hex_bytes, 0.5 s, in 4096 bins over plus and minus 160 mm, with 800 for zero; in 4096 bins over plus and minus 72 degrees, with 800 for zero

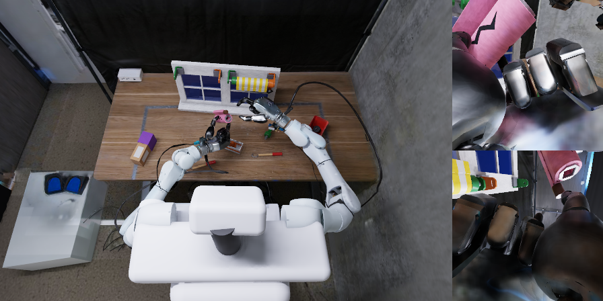R 48 983 705, -89 44 15, 18 62 -76, 40, tips -25 -137 245, -24 -189 246, -5 -142 145, 20 -138 143, 37 -147 131. L -33 1084 732, 28 -43 86, 89 45 -6, 40, tips -45 142 232, -45 194 230, -20 155 132, 0 156 130, 15 166 116. Camera 1308, -1 89 46, 100 2 0

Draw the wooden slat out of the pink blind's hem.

7EE7EB8BA80C7EE80497E8008008008008008008008008008008008008008008007F48297F27EE7F87FCD68800800800800800800800800800800800800800800800
